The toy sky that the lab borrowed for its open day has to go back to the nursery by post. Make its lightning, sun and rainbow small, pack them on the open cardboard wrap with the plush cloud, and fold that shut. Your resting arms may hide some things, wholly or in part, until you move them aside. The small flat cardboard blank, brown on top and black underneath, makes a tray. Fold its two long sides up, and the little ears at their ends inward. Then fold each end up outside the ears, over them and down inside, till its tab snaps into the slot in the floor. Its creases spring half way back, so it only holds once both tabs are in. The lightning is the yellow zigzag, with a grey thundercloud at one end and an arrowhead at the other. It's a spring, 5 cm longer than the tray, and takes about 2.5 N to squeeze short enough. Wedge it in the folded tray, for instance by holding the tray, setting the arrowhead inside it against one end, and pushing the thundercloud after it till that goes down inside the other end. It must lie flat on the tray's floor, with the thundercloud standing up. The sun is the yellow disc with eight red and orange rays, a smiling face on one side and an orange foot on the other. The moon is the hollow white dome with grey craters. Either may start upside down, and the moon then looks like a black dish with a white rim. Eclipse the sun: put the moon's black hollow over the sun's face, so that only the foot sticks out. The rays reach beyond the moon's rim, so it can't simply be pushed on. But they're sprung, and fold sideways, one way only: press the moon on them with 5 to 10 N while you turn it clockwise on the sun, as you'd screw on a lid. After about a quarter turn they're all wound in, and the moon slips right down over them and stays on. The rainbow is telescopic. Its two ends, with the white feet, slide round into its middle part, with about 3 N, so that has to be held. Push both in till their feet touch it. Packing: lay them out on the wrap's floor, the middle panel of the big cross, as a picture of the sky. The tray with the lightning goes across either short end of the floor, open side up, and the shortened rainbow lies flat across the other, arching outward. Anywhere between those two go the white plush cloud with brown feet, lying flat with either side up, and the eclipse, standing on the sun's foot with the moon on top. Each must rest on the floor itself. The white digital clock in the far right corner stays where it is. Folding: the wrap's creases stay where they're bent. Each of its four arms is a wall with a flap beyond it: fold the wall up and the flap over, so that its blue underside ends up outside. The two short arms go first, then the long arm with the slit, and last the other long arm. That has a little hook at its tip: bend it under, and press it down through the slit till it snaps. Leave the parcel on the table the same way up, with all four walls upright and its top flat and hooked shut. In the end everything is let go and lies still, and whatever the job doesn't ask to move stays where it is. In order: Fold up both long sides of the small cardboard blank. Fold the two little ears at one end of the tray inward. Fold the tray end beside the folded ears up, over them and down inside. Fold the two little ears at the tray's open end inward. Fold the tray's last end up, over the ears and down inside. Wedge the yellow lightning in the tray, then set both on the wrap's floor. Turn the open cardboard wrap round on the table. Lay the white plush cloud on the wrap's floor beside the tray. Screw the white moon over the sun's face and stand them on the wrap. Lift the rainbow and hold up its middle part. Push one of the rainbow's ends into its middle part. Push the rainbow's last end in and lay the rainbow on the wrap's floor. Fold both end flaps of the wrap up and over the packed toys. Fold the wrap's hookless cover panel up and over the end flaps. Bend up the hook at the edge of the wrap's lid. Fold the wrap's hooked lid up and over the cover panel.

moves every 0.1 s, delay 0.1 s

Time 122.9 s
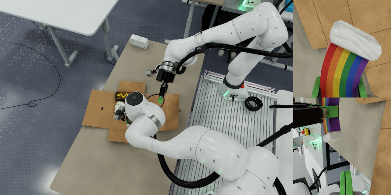C559 R521747389470547417515588544000e644661444 L494762353500600500534500594041e577661276

R500501527 L481507514500494500490
R500500536 L477510518499494500490
R497504534503498498500 L478509518499494500490
R493510531508497497500 L480506518500494500490
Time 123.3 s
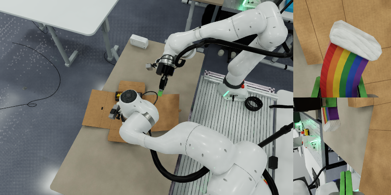C559 R521748402471549418515587546000e643661446 L486766359500600499526500597041e570664281

R489510529509497497500 L480505517500495500490
R486512529508497498500 L481508515499495500490
R486516527509496497500 L481508515499494500490
R483517527510496497500 L482507515500494500490
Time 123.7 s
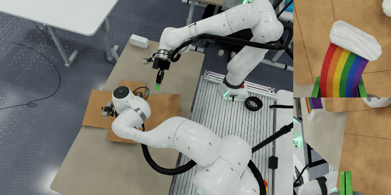C559 R516753414477560424515580558000e637662454 L477769366500600499518501598041e562668286

R488510516506498498500 L489504509500496500490
R489510516506498499500 L492506506499497500490
R488515521508497498500 L493509507499497500490
R482518528509497497500 L490513510500497500490
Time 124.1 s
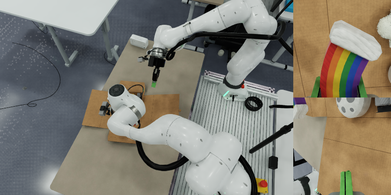C559 R511758422481569430515572568000e631663463 L473772369500600499513501599041e557671290

R487512519505498498500 L493510507
R489512518506498498500 L497508503
R487513520509497498500 L499510502
R481518528510497498500e478512515 L498517502
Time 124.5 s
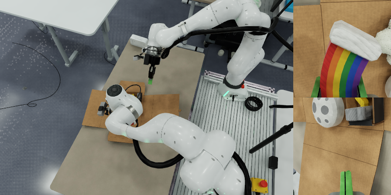C559 R506763431486576437514564575000e624667471 L470777371500600499511501599041e554673293

R486514520505498498500e483509510 L498513502
R489512517506498498500 L500511501
R487512521509497498500 L501512500
R482518530510497498500 L501520500
